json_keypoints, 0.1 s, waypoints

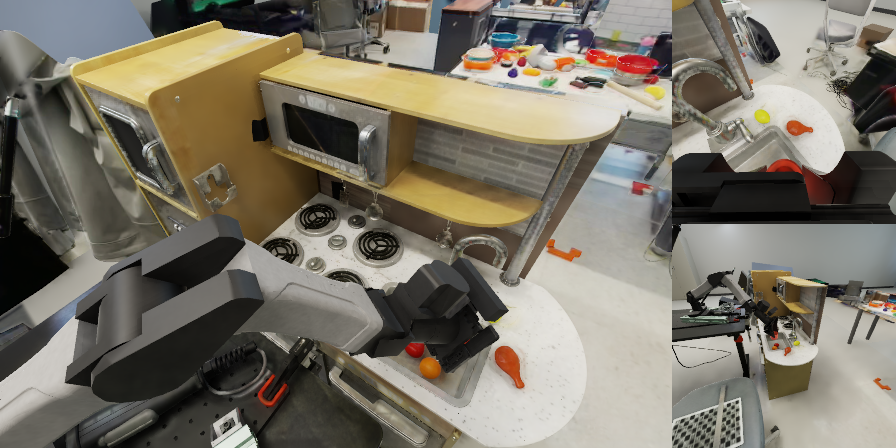R 550 -301 100, 67 -44 -60, -56 -83 0, 51. Camera 229 -325 661, 53 48 -70, 62 -78 -6
{"arm": {"points": [469.9, -248.1, 172.4, 569.6, -271.9, 100.5, 530.0, -330.8, 100.2]}}

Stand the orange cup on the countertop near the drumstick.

{"arm": {"points": [469.7, -305.2, 170.2, 560.8, -345.3, 100.0, 536.0, -379.4, 100.0]}}
